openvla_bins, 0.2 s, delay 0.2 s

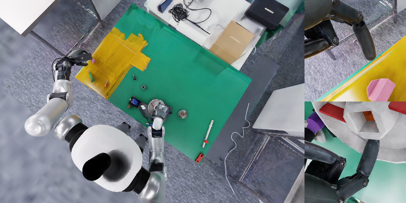R 38 51 1061, 9 -3 100, 49 -87 -7, 43, tips 82 127 66, 56 139 146, 33 96 74, 11 104 76, -12 113 68. L -490 -319 1085, 38 13 92, -20 98 -5, 55, tips 54 -119 103, 2 -149 153, -10 -96 73, -31 -98 75, -50 -97 68. Camera 1117, 1 -13 -99

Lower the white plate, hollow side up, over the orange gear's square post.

128 128 131 128 128 128 70 128 128 128 128 128 128 128 128 128 128 128 128 128 128 128 128 128 128 128 128 128 151 128 128 128 128 128 128 128 128 128 128 128 128 128 128 128
